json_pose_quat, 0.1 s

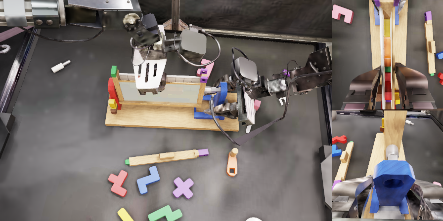R 167 -103 54, -6 86 -51, 100 8 2, 43. L 165 15 132, 0 -17 -99, -100 -5 1, 19. Camera -168 -42 699, 42 5 -90, 11 -99 -1
{"right": {"position": [0.167, -0.103, 0.054], "rotation": [0.359, -0.583, -0.643, -0.343], "gripper": 0.043}, "left": {"position": [0.165, 0.015, 0.132], "rotation": [0.062, 0.721, -0.688, 0.056], "gripper": 0.019}}

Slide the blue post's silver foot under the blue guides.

{"right": {"position": [0.170, -0.121, 0.062], "rotation": [0.358, -0.591, -0.636, -0.343], "gripper": 0.044}, "left": {"position": [0.164, 0.022, 0.120], "rotation": [0.053, 0.722, -0.688, 0.041], "gripper": 0.000}}
